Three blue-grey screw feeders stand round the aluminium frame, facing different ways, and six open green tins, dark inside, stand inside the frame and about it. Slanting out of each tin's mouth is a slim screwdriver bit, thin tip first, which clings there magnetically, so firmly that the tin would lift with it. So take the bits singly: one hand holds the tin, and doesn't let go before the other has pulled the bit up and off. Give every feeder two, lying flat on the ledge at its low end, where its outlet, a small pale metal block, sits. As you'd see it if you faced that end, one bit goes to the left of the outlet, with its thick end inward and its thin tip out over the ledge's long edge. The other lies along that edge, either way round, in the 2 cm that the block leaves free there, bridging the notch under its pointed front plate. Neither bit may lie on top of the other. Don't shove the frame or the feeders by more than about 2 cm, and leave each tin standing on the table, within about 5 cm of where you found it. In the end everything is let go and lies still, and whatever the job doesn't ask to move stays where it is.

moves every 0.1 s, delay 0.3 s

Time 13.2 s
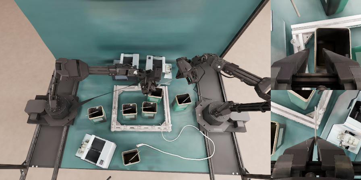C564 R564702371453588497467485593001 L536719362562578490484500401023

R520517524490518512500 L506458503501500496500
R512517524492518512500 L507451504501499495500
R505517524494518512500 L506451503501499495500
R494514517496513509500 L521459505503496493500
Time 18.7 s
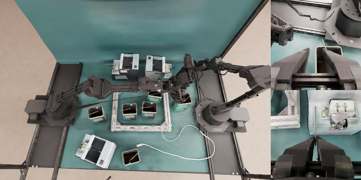C564 R570723387431572505508500600001 L578705351582555514516500401023

R501503498
R500503498
R500502498
R500502497
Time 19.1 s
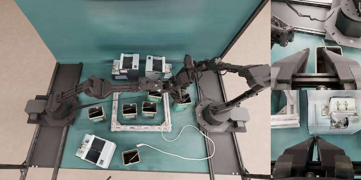C564 R570725388431572506508500600001 L578705351582555514516500401023

R501502498
R501501498
R500501499
hold
L499499502
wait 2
L500502501
L499504501
L500504500
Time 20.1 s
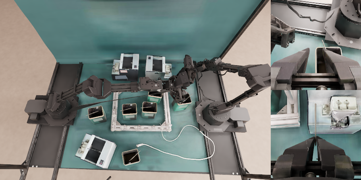C564 R570725387431572505508501600001 L578704351583555514516500401023

L500503501
L500503501
L500503501
L500503501
L500503500
hold
L500502500
hold
R500500500501500500514 L501507501500499501500
R500500500501500500514 L502514500
R500499500500500500510 L502519502
L502521501
R500494501 L501524501
R500490501 L500528501
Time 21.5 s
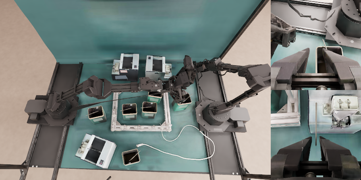C564 R570726387432573505508500600013 L578706352582555514517500401023

R502483502 L499528501
R504477504 L499527501
R506468499503498501500 L499522500
R508461494503496501500 L499520500
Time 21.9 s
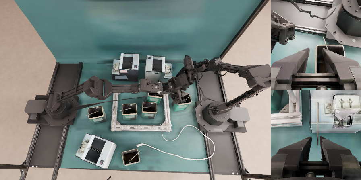C564 R570725386432573504507502600014 L578710352583554514517500401023

R507464492503496501500 L499517500
R505470484503493499500 L499515500
R504475477504492497500 L499513501
R503476470504490496500 L498512500
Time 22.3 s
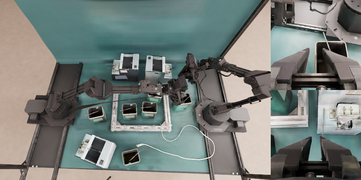C564 R572716382431573501503502600014 L579713352583554514517500401023

R503481464503488495505 L499512500
R505488459502487494505 L499508500
R506492460502488493500 L499505500
R508495461503487492500 L500502500
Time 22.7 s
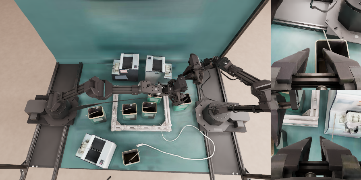C564 R573707374434575497493498600015 L578715352583555514517500401023

R510497460503486492500
R509499466503488493500
R513501468504488491500
R516503467506487489500
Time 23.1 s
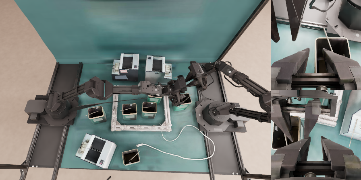C564 R574704359442581489477497597018 L578717351582555514517500401023

R518503470507485487500 L500501499501500500477
R518503476509485487500 L500500500500499500477
R518503485510487487500 L499501502501499500489
R516501491512488487500 L499502504
